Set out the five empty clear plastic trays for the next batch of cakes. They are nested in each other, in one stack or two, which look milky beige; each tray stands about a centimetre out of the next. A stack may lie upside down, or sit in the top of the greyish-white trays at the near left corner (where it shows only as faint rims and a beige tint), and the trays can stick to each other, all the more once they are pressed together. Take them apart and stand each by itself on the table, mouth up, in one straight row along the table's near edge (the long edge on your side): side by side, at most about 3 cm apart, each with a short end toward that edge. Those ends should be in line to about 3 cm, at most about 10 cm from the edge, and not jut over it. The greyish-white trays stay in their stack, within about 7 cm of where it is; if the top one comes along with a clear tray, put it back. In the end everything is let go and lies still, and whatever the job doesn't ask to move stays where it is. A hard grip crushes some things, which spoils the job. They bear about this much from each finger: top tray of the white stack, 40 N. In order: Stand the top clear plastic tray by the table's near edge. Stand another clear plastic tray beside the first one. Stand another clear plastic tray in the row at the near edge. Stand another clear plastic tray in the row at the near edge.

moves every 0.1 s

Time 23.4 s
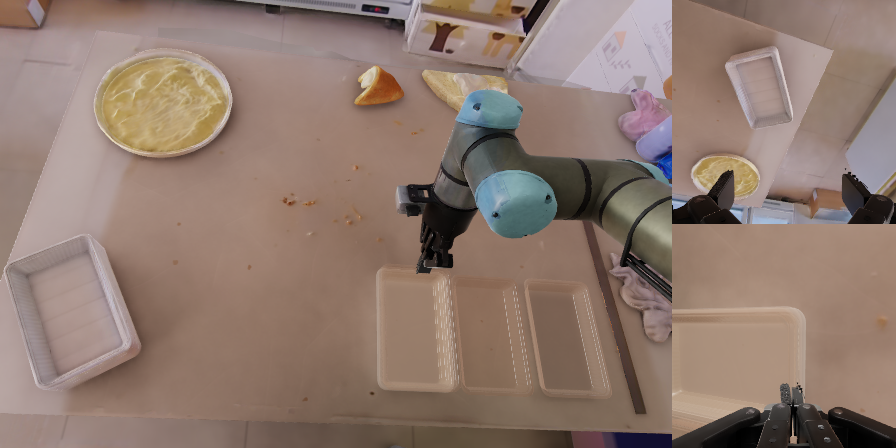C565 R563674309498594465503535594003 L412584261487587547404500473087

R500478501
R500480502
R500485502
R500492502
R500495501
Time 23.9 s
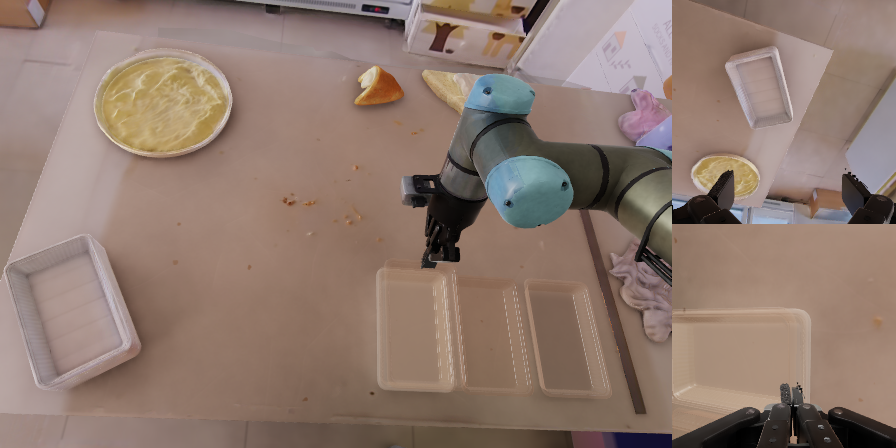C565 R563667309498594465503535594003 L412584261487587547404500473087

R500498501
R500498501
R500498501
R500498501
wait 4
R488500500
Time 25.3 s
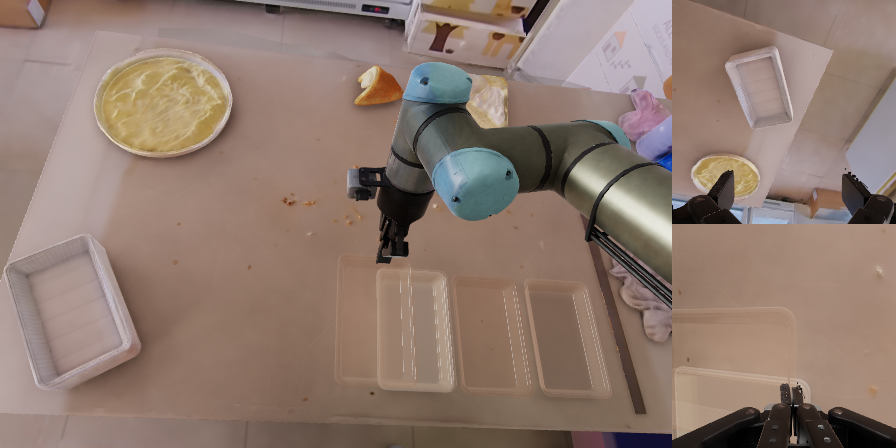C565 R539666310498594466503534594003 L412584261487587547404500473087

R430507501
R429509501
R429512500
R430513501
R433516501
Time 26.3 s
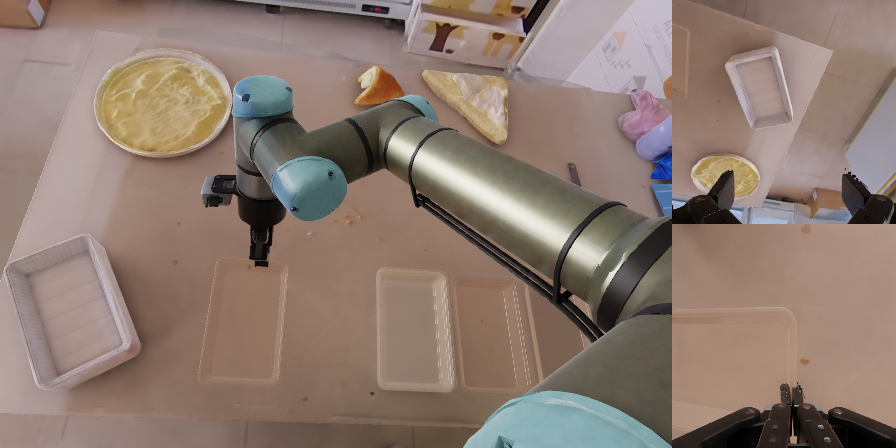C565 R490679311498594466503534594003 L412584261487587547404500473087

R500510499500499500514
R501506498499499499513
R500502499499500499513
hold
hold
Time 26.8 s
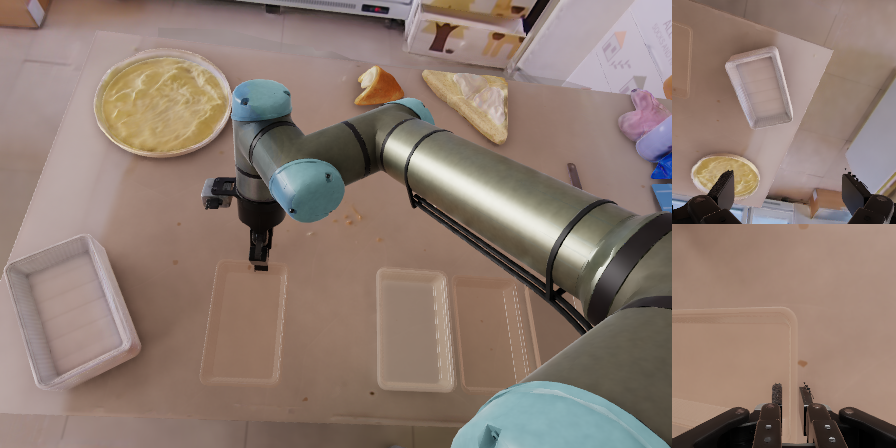C565 R490681311499594465503535594016 L412584261487587547404500473087

hold
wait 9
R501490503
R501481507
R518473509501500500508
R535472510501500500508
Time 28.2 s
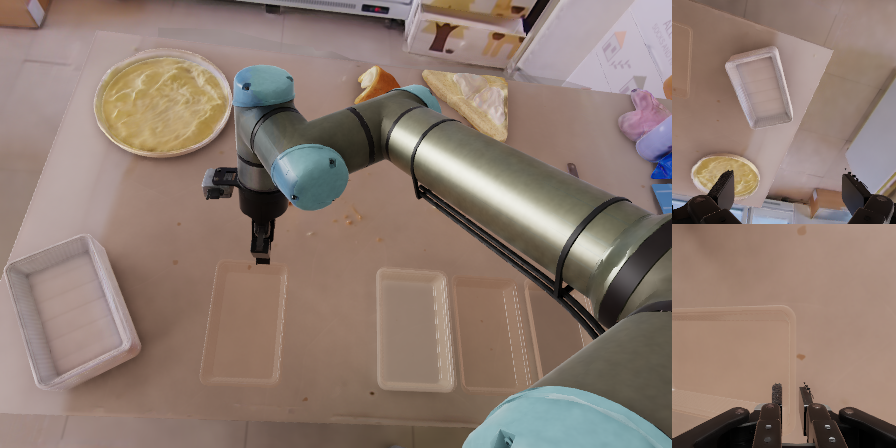C565 R493675313499594465503535594020 L412584261487587547404500473087

R556477506500500500508
R562483504
R569488502
R569488502
R570488501
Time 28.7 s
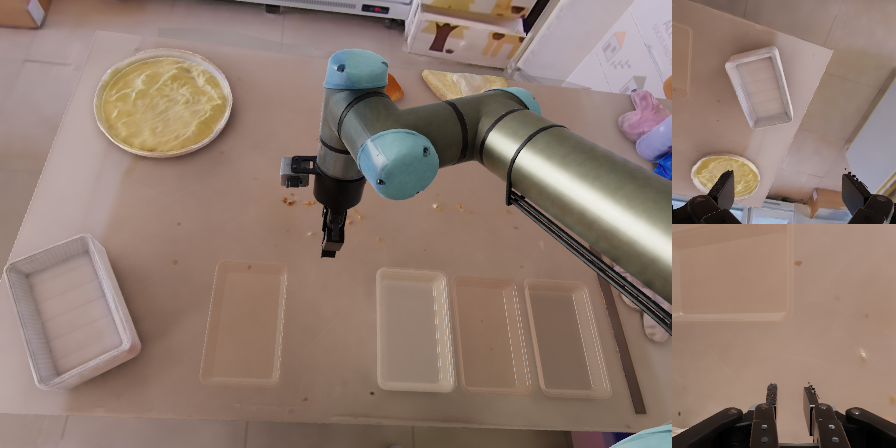C565 R522668315499594465503535594024 L412584261487587547404500473087

R569487501
R569488501
R569488502
R565491500
R560493499
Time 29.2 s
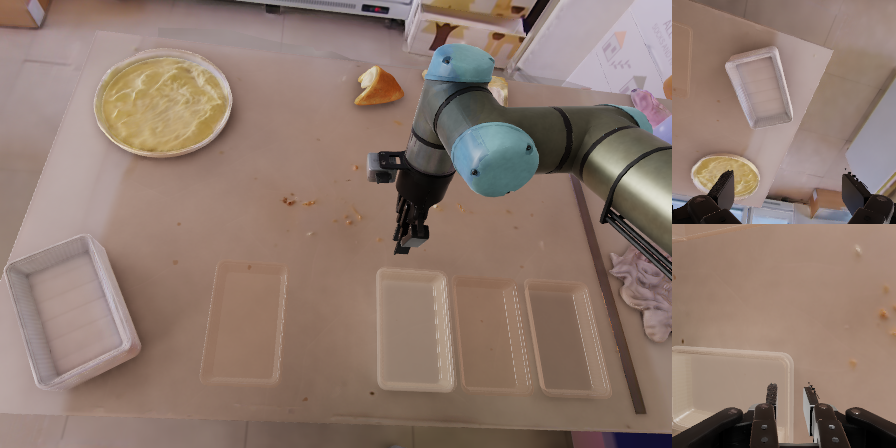C565 R552663316499594465503535594024 L412584261487587547404500473087

R545504495
R532513493
R515518493
R507516494
R501510496
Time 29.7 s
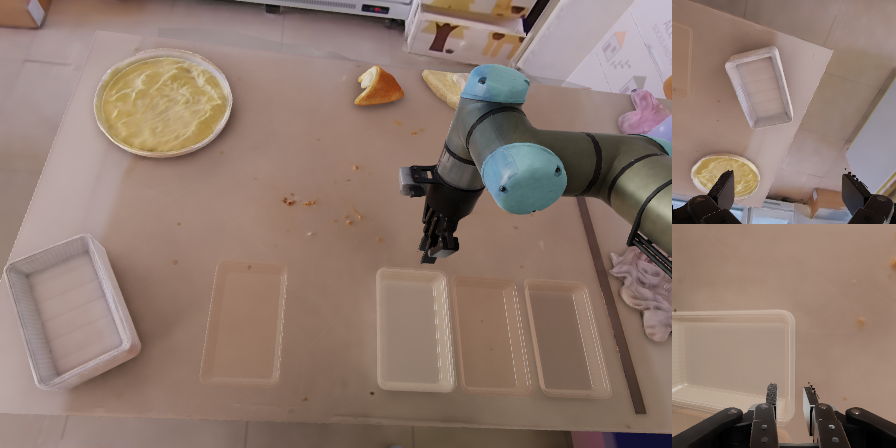C565 R562668314499594465503535594024 L412584261487587547404500473087

R501505497
hold
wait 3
R501508496
R501516493
R500521492
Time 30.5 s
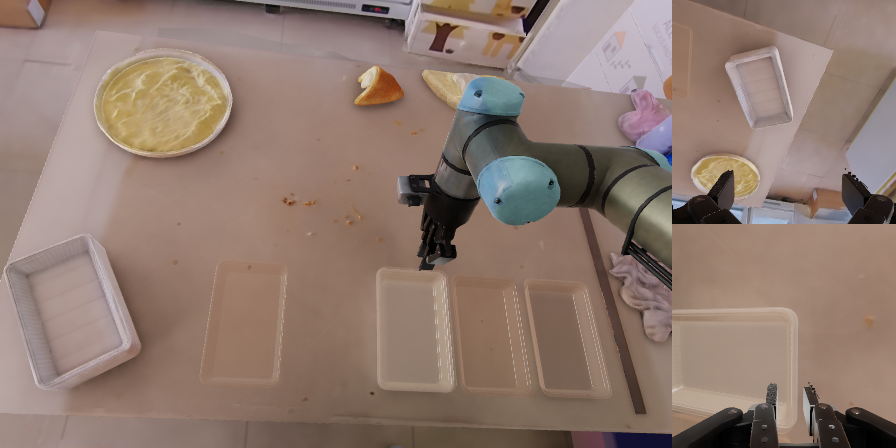C565 R563672312499594465503535594024 L412584261487587547404500473087

R500521492
R500517494
R500514495
R500507498501500500476
R500503499500500500476
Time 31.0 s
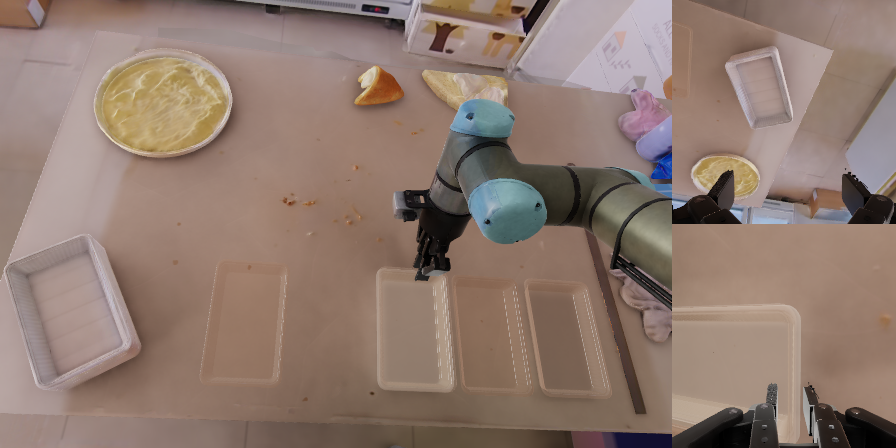C565 R563679309499594465503535594017 L412584261487587547404500473087

R500500500500500500476
R500499500500500500490
hold
hold
hold
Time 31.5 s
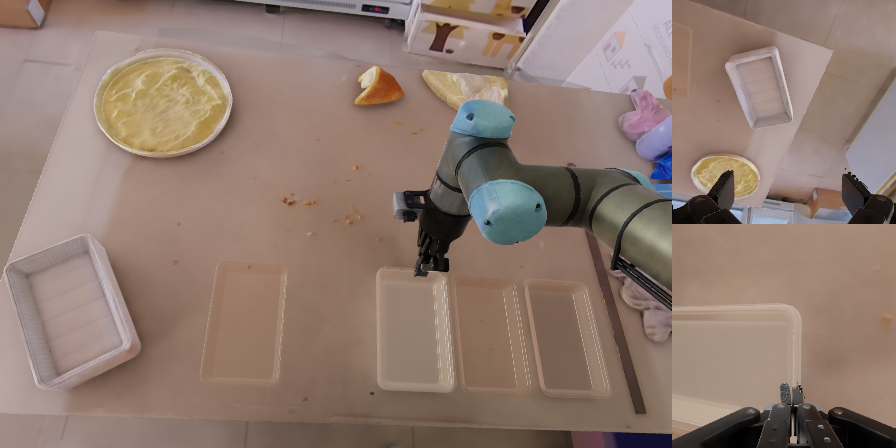C565 R563679309499594466503535594003 L412584261487587547404500473087

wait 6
R500495500
R500490500
R500483501
R500479501
R500481501
R500486501
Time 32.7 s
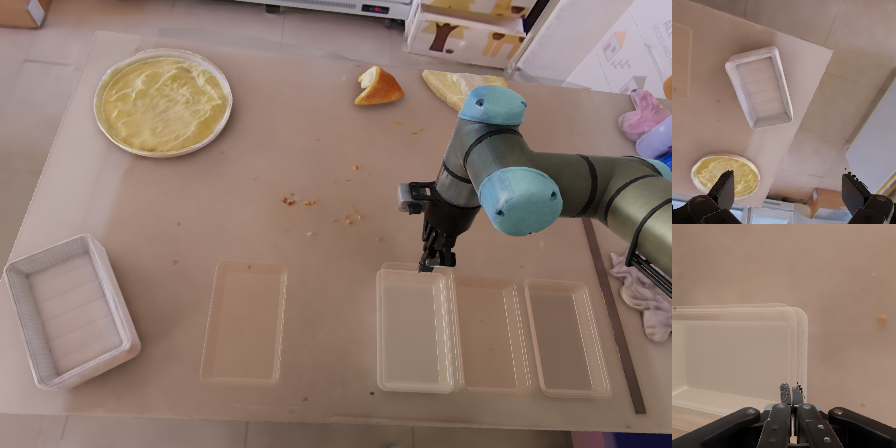C565 R563671309499594465503535594003 L412584261487587547404500473087

R500493501
R500497501
hold
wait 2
R489499501
R478498501
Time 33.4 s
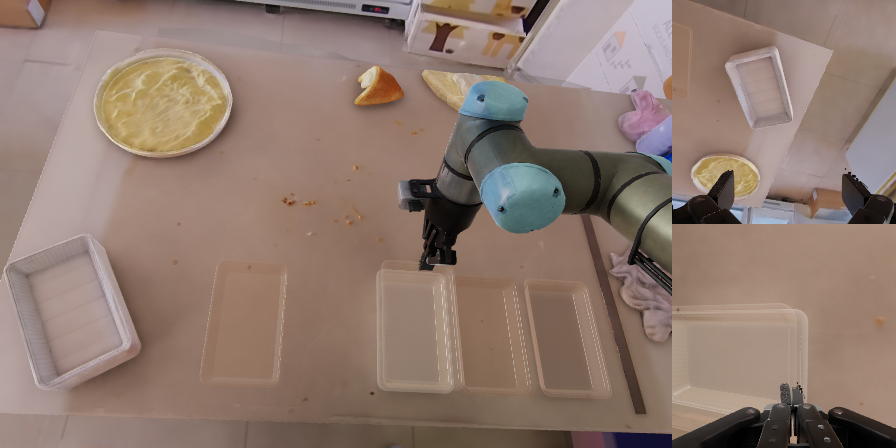C565 R561670309499594466503534594003 L412584261487587547404500473087

R456497501
R444497501
R434500501
R435503501
R445510500
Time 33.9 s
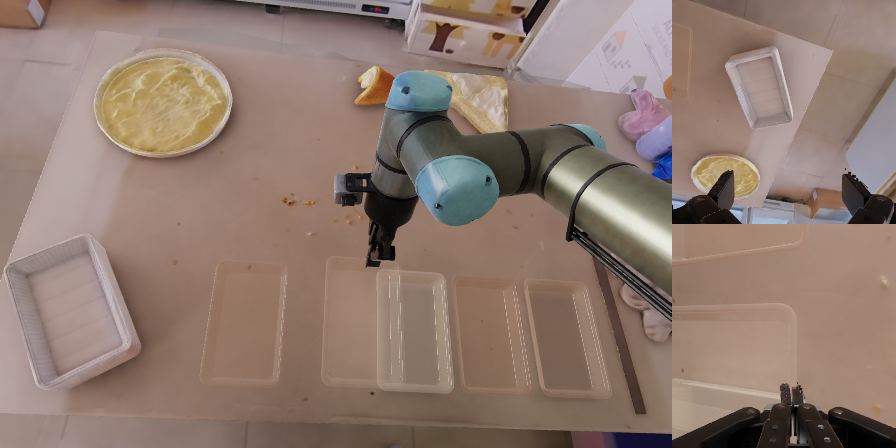C565 R536670310499594466503534594003 L412584261487587547404500473087

R455515501
R475524500
R487529500
R498526499
R499519498
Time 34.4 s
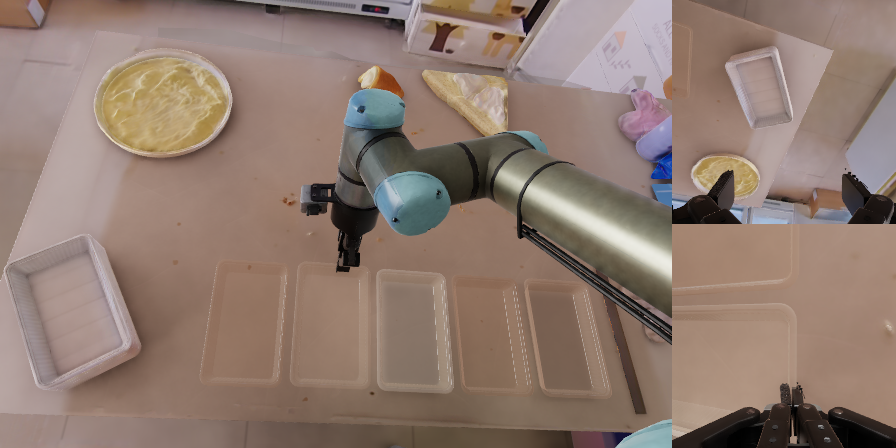C565 R527680310499594466503534594003 L412584261487587547404500473087

R500509499500500500514
R500505499500500500513
R500501499500500500513
hold
hold
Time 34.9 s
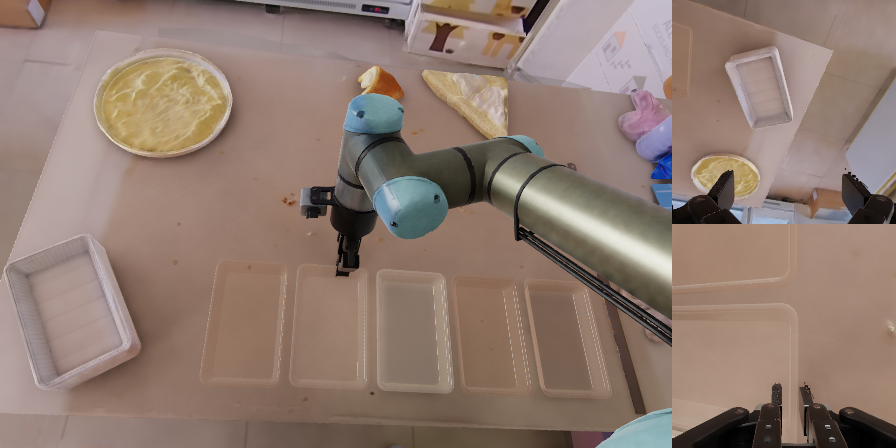C565 R527681310499594466503534594017 L412584261487587547404500473087

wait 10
R500489504
R500478508
R508462515
R517456518
R540461516
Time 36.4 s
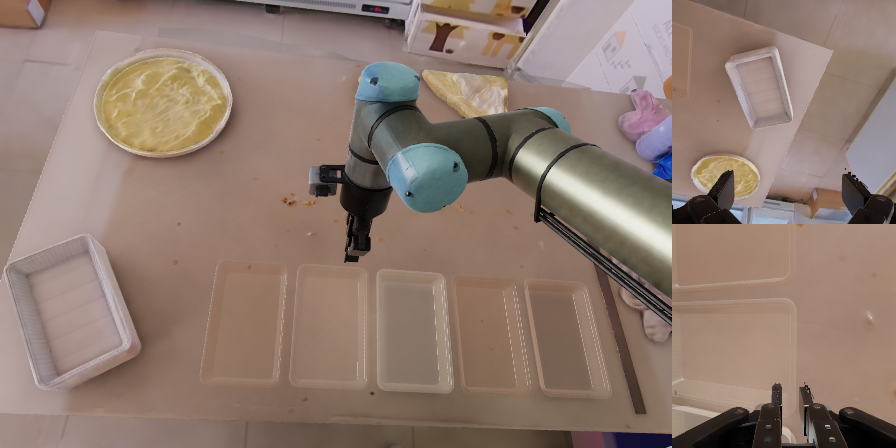C565 R531669314499594466503534594017 L412584261487587547404500473087

R557471512
R572479508
R574481507
R575482506
R575482506
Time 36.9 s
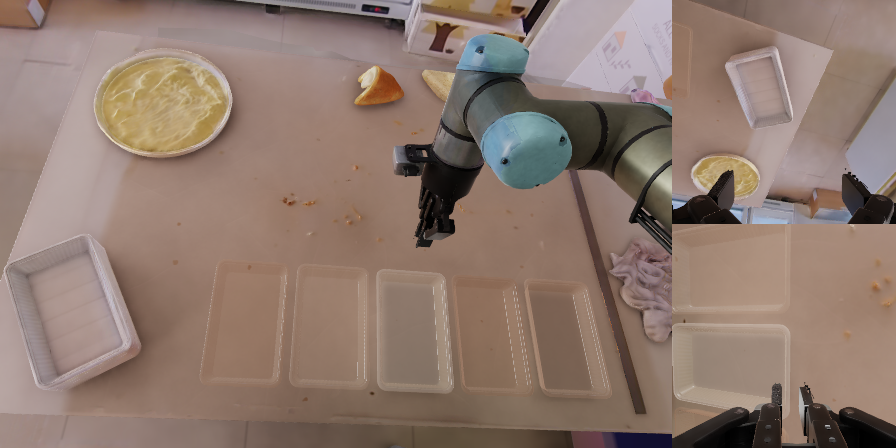C565 R562659318499594466503534594017 L412584261487587547404500473087

R576482506
R576482506
R576482506
R576481507
R575481508
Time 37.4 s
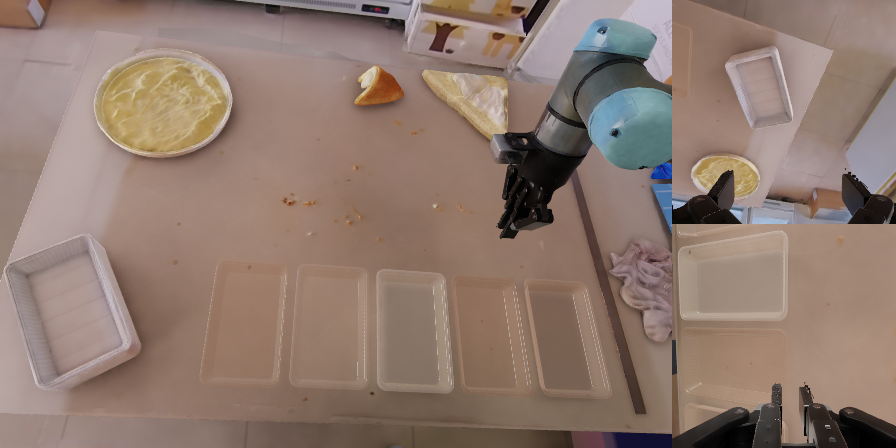C565 R596651320499594466503534594017 L412584261487587547404500473087

R576481508
R576481507
R576482507
R576482507
R576482507
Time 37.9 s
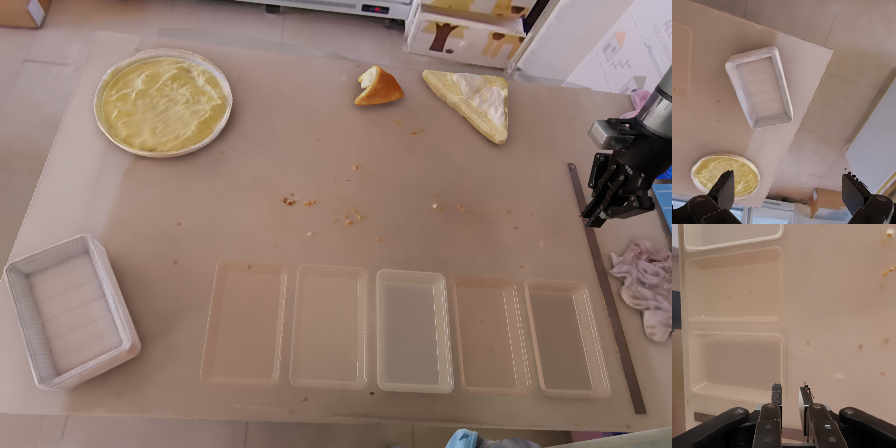C565 R630643323499594466503534594017 L412584261487587547404500473087

R569484506
R562486505
R544490504
R531493503
R513497501
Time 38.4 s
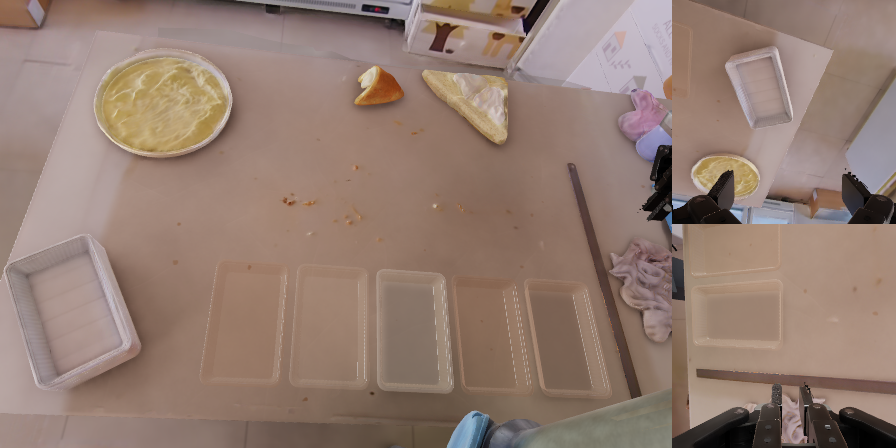C565 R651638325499594466503534594017 L412584261487587547404500473087

R507498501
R501499500
hold
hold
hold
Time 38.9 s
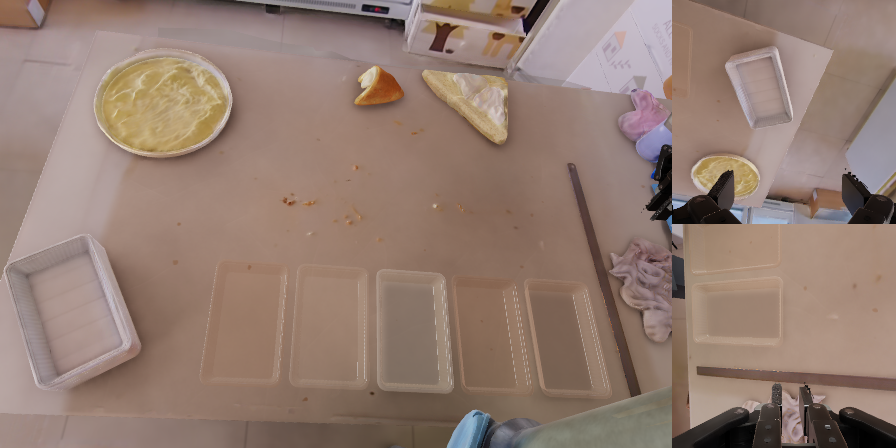C565 R652638325499594466503534594017 L412584261487587547404500473087

hold
hold
hold
hold
hold
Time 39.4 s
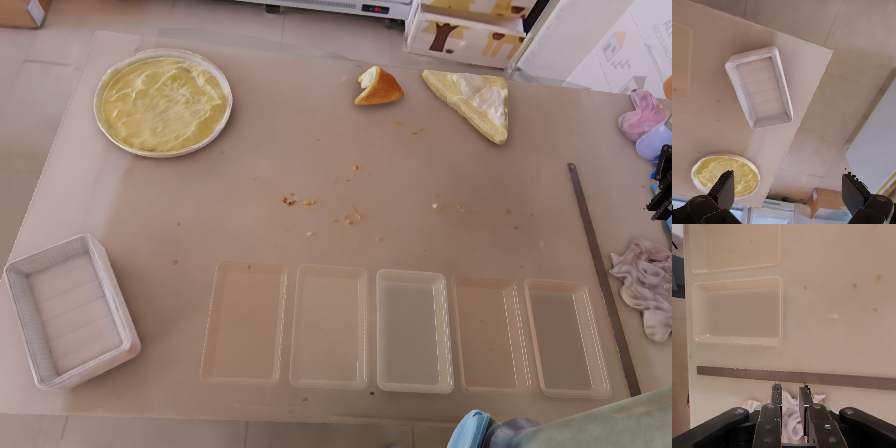C565 R652638325499594466503534594017 L412584261487587547404500473087

hold
hold
hold
hold
hold
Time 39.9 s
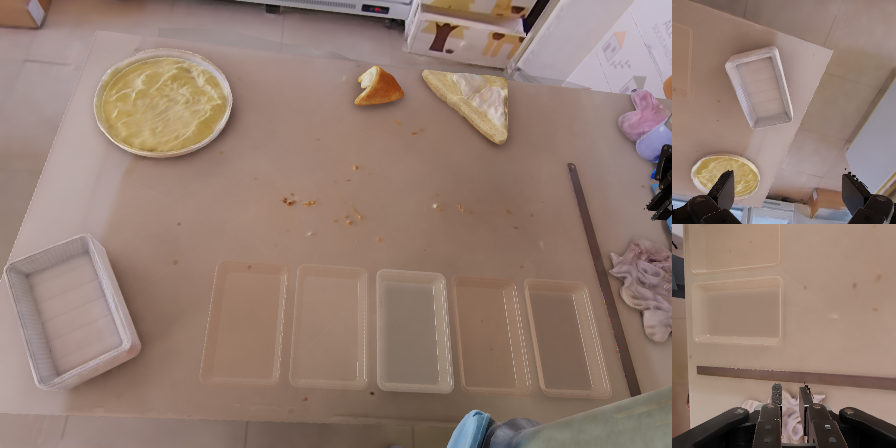C565 R652638325499594466503534594017 L412584261487587547404500473087

done
